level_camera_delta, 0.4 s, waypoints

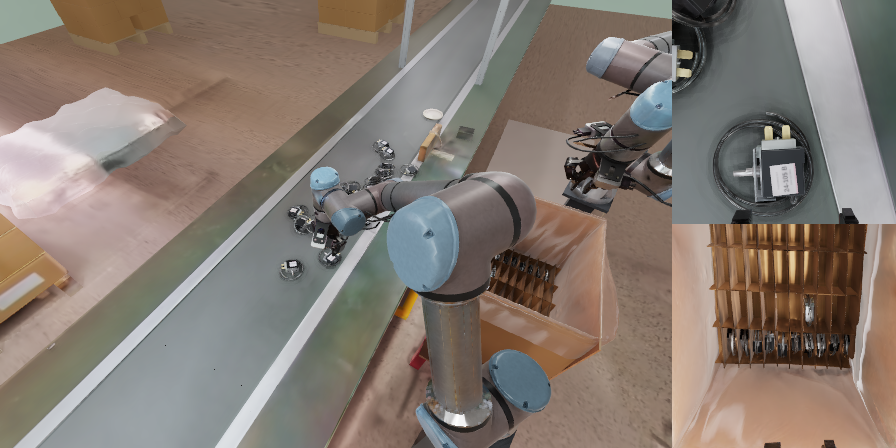R 627 574 625, 18 93 32, -86 0 51, 23. L -38 862 648, 0 100 0, 69 0 -72, 49. Camera 958, -1 75 66, 100 2 0

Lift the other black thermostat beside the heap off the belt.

R500500499500500500501 L506566517500495500499
